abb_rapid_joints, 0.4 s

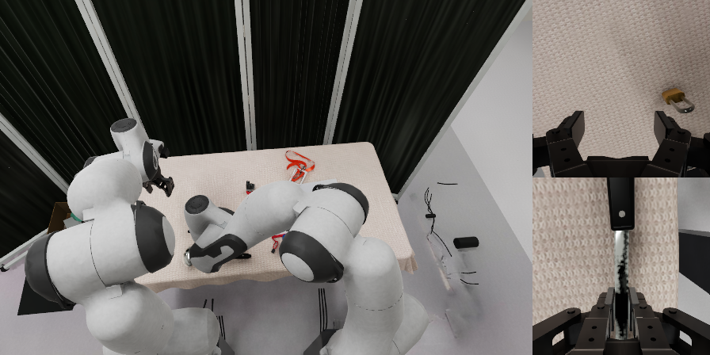R joints 36 27 19 -124 -9 148 105, 310 213 48, -7 2 -100, -100 -2 7, 11. L joints 8 1 9 -133 -1 132 -15, 482 392 197, -3 -2 -100, -22 -98 2, 61. Camera -105 11 1156, 56 0 -83, 0 -100 0
T_ROB_R: MoveAbsJ [35.6,26.8,18.6,-124.2,-8.8,148.0,104.5], vmax, fine, tool0;
T_ROB_R: g_MoveTo 11.0;
T_ROB_L: MoveAbsJ [7.7,0.7,8.6,-132.6,-0.8,131.7,-15.1], vmax, fine, tool0;
T_ROB_L: g_MoveTo 61.0;

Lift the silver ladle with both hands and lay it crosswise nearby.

T_ROB_R: MoveAbsJ [36.2,27.4,17.3,-125.1,-9.6,149.7,106.1], vmax, fine, tool0;
T_ROB_R: g_MoveTo 0.4;
T_ROB_L: MoveAbsJ [8.9,1.1,7.9,-132.1,-0.1,133.0,-14.6], vmax, fine, tool0;
